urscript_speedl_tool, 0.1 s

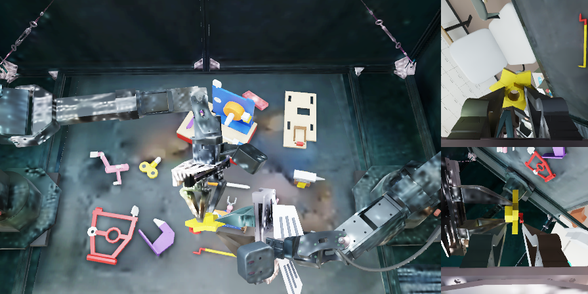R 8 678 187, -87 43 25, 7 61 -79, 23. L -22 693 216, 7 58 -81, 45 71 55, 26. Camera 961, 1 89 45, 100 -1 0

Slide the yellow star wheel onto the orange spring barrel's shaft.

speedl(in_tool([-0.001, 0.000, 0.027, 0.00, 0.00, 0.00]), a=5) # right
rq_move(155) # right
speedl(in_tool([0.000, 0.000, 0.000, 0.00, 0.00, 0.00]), a=5) # left
rq_move(255) # left
